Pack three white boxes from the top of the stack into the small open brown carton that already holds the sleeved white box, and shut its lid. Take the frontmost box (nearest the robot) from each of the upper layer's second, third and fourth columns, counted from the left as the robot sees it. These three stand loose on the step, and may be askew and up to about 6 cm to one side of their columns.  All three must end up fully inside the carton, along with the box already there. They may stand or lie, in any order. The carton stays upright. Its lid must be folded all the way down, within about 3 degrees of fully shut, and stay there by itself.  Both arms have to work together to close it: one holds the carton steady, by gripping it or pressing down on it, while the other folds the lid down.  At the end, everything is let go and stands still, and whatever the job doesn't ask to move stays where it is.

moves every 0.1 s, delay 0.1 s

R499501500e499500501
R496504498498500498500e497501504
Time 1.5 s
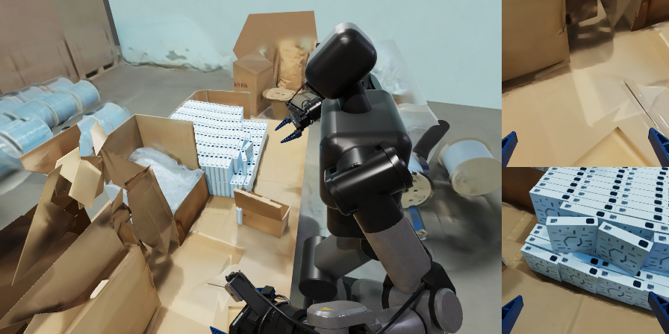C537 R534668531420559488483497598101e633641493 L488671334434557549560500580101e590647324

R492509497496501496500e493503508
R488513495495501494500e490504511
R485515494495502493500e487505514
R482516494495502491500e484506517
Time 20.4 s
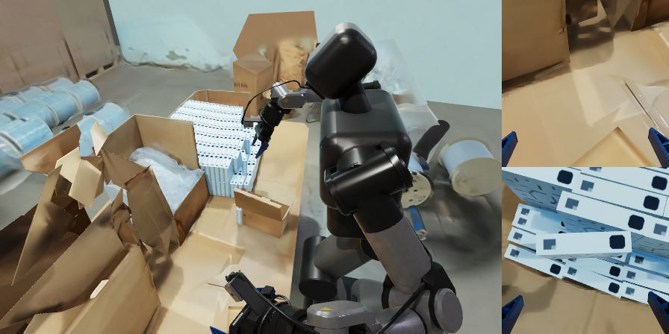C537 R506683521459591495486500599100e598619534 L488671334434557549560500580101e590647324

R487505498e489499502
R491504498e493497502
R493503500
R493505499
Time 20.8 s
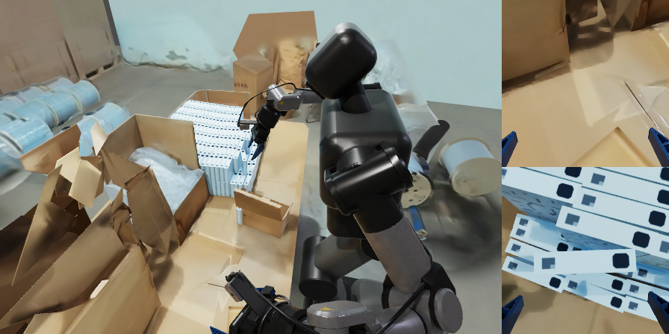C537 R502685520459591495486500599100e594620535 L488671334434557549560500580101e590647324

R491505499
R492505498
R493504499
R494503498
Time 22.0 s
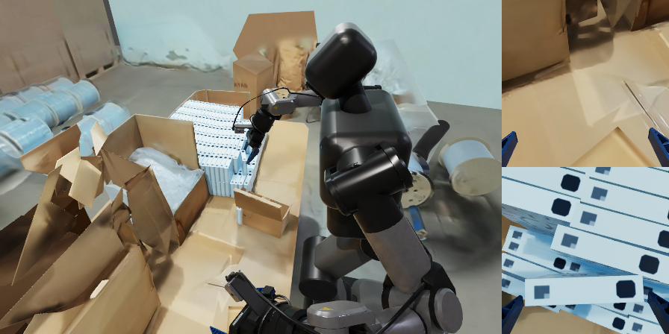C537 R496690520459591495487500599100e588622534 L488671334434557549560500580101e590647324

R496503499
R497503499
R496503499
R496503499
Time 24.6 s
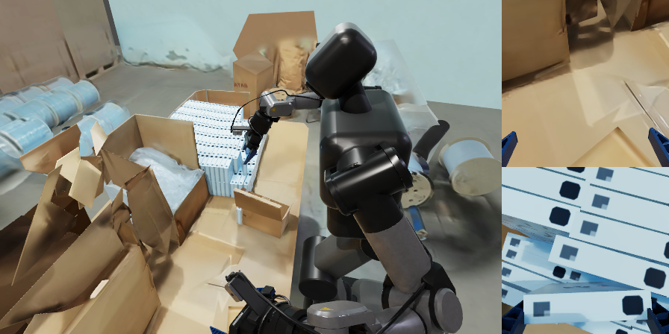C537 R494691519458591494486500599084e587624534 L488671334434557549560500580101e590647324

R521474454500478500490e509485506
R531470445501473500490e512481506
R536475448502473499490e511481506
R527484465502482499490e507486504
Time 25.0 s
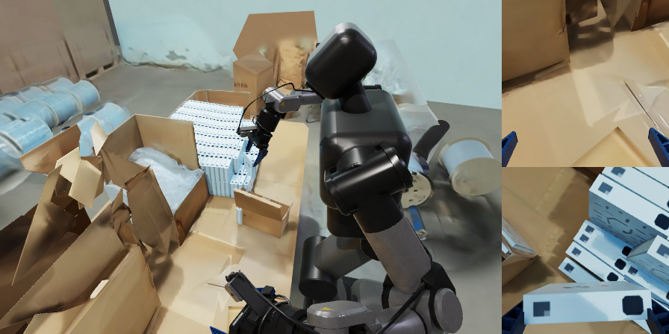C537 R503682500462591481456501590084e590619535 L488671334434557549560500580101e590647324

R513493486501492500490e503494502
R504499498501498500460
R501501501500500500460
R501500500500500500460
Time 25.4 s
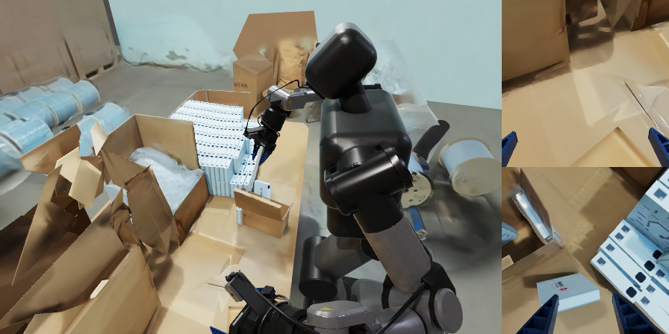C537 R508679494465591478446500584037e592617536 L488671334434557549560500580101e590647324

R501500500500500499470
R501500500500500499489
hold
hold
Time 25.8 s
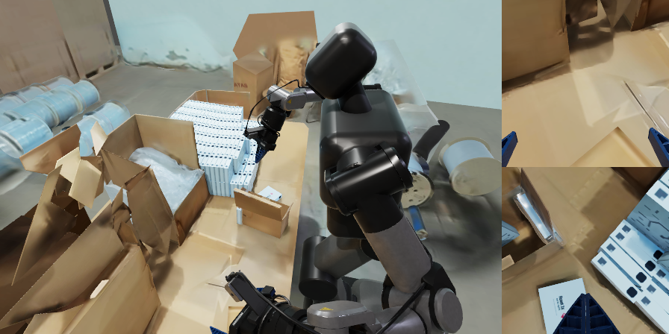C537 R508679494465591477446500584000e592617536 L488671334434557549560500580101e590647324

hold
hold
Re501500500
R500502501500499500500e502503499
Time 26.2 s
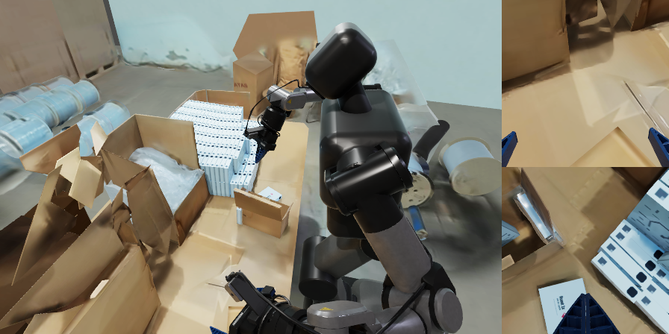C537 R508679494465591477446500584000e592617536 L488671334434557549560500580101e590647324

R500504502499498500500e503507497
R500507502497497500500e506512495
R500510503496496501500e508515494
R501512504495496501500e509518492
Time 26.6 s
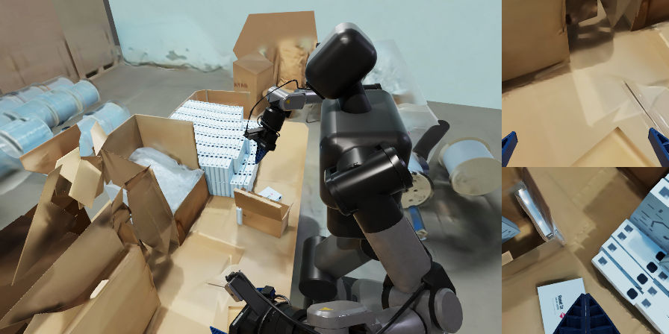C537 R508681495466590474442501582000e593620535 L488671334434557549560500580101e590647324

R503513505495496501500e511520490
R504515506494495502500e512522488
R506517505493495502500e513523486
R508519506492496502500e514523484
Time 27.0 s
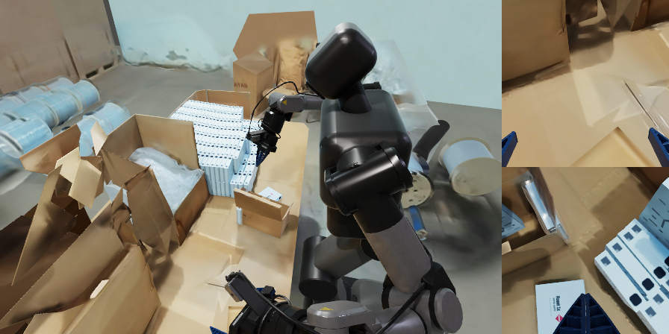C537 R509686497466588466436505577000e596627531 L488671334434557549560500580101e590647324

R510519506492496504500e516523482
R512521507492497505500e518522480
R515522506492498505500e518521478
R517522506492499506500e518520477
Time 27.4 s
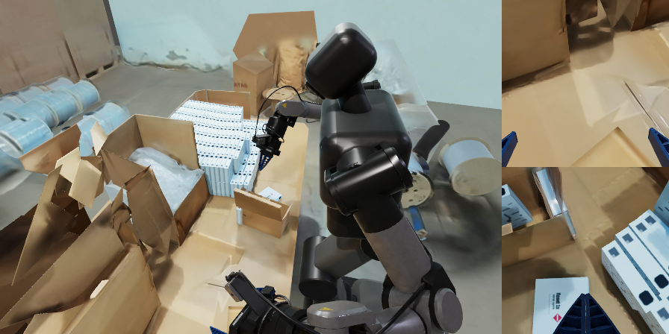C537 R513694499464581453429508570000e603637523 L488671334434557549560500580101e590647324

R518522505492500507500e518519475
R520522505492501507500e517517475
R521521504493501507500e517515475
R522520504494502508500e516512475
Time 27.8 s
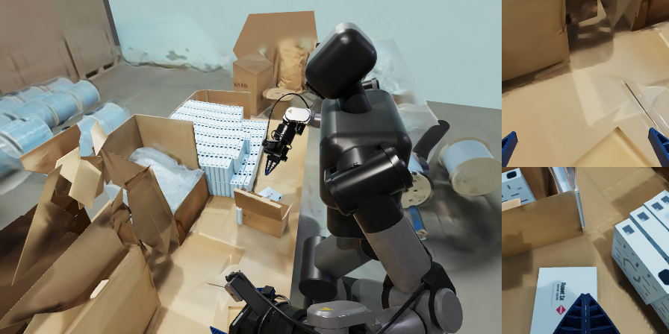C537 R519702501457572445427508567000e609643515 L488671334434557549560500580101e590647324

R521518503495503508500e515510476
R521517502496504506500e514509477
R519515501497504506500e512507479
R517512501498503506500e510505482
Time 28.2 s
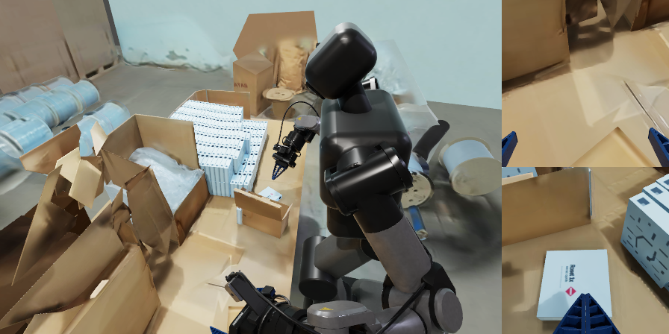C537 R528709502447562442428503569000e615648505 L488671334434557549560500580101e590647324

R515510501498503504500e508504485
R511507500499503503500e506503489
R507504500e505501493
R503502500e502500497
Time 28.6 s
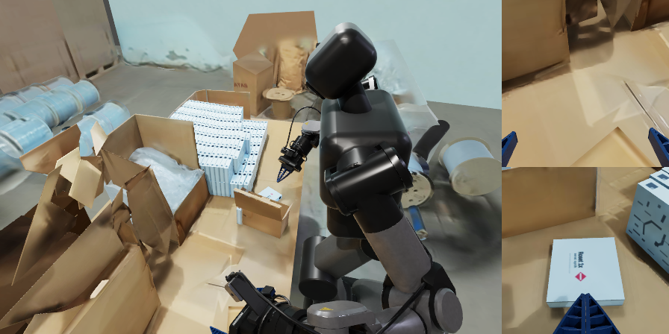C537 R534713502442558443430500571000e618649500 L488671334434557549560500580101e590647324

hold
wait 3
R497504498500500500540
R494507495500500500540
R493509493500500500540
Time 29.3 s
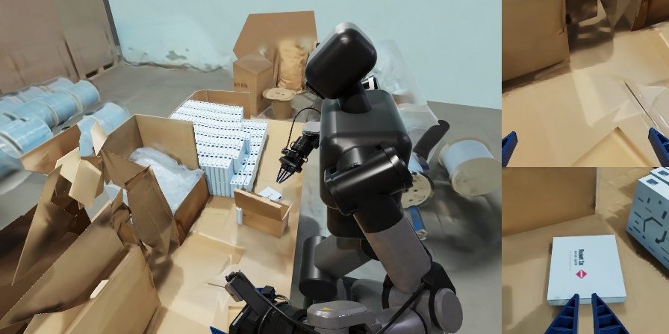C537 R534714502441558443430500572020e619650499 L488671334434557549560500580101e590647324

R493509493500500500540e499496509
R493509494500499500540e499494511
R498510494500498499540
R497506496500499500527
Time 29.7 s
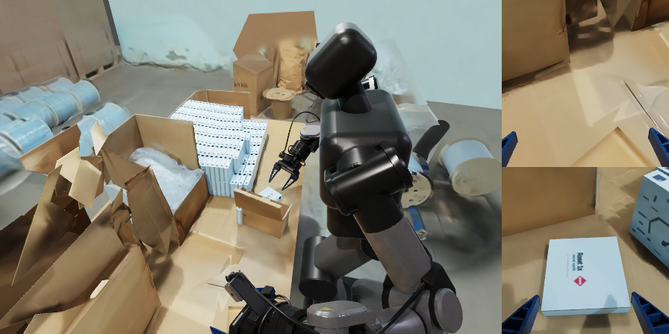C537 R531718500441558443430500572081e618649501 L488671334434557549560500580101e590647324

R496505497500500500513
R496506496
R496506496e498498505
R496506497e498498506
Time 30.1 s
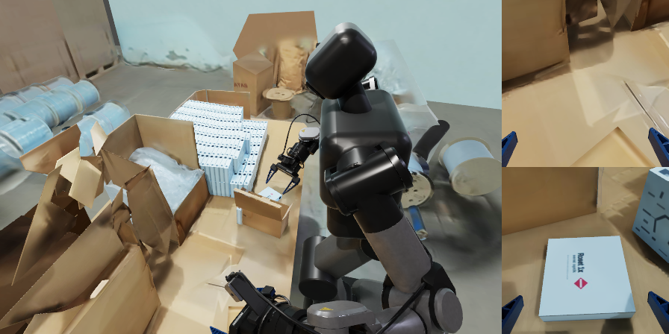C537 R529720498441557443430500572100e616650501 L488671334434557549560500580101e590647324

R499506498
R498505498
R497505498
R497505498
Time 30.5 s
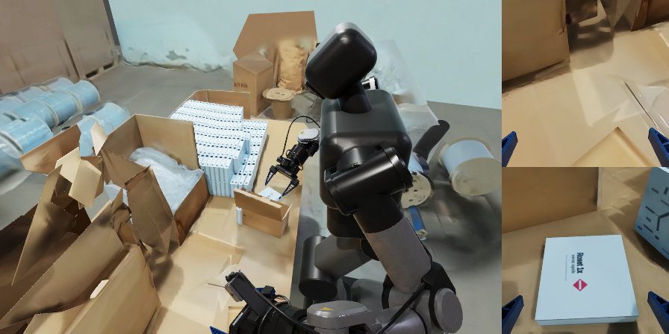C537 R529722498442558443430500572100e616650502 L488671334434557549560500580101e590647324

R498504498
R498504498
R498504498
R498504498
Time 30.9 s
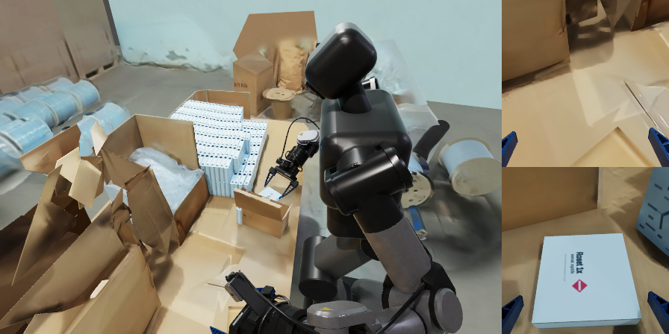C537 R528723497442558443430500572100e615651501 L488671334434557549560500580101e590647324

R498503498
R498503498
R498504499
R499504499
